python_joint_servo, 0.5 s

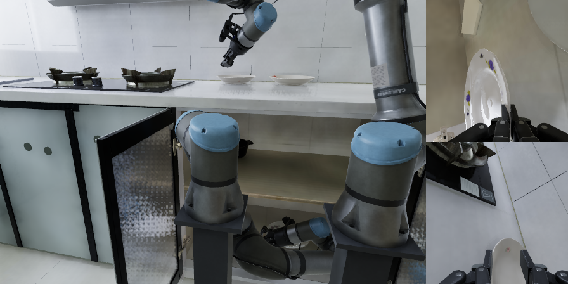R joints -37 -107 -73 -208 -78 129, 573 264 845, 68 58 -45, 64 -18 74, 39. L joints 32 69 -53 119 53 -239, 413 78 67, 23 79 -57, -15 -55 -82, 4. Camera -577 49 863, 93 21 -31, 23 -97 0
right.servo_j([-0.650, -1.872, -1.282, -3.633, -1.368, 2.258])
right.gripper.move(0.039)
left.servo_j([0.567, 1.205, -0.920, 2.075, 0.922, -4.173])
left.gripper.move(0.004)

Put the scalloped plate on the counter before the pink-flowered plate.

right.servo_j([-0.484, -1.725, -1.465, -3.715, -1.247, 2.359])
right.gripper.move(0.038)
left.servo_j([0.477, 1.194, -0.882, 2.317, 1.026, -3.963])
left.gripper.move(0.000)
